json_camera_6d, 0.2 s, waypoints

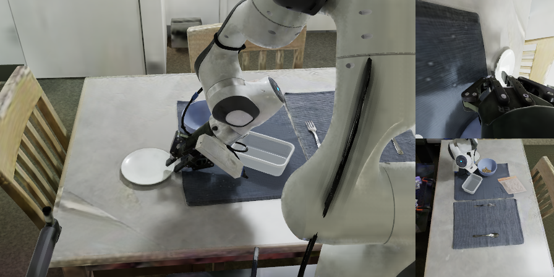R -88 68 1196, -71 52 48, -71 -56 -43, 26. Camera 837, 0 -77 -64
{"arm": {"position": [-0.088, 0.068, 1.196], "rotation": [-0.047, 0.642, -0.765, -0.706, -0.563, -0.429], "gripper": 0.026}}

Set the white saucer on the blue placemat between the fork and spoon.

{"arm": {"position": [-0.098, 0.064, 1.196], "rotation": [-0.058, 0.636, -0.770, -0.703, -0.574, -0.421], "gripper": 0.026}}
